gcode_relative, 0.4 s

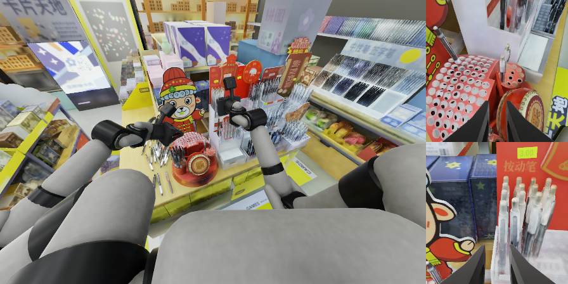R 632 15 375, 89 40 -21, 41 -91 0, 19. L 490 185 303, 57 -60 -56, -73 -68 0, 14. Base. Camera 64 63 676, 71 -3 -71, -2 -100 2

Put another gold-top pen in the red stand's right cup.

T1 G91 G1 X10.3 Y-0.9 Z4.5 A0.0 B0.1 C-0.1 S19.9
T2 G91 G1 X0.0 Y0.0 Z0.0 A0.0 B0.0 C0.0 S14.6
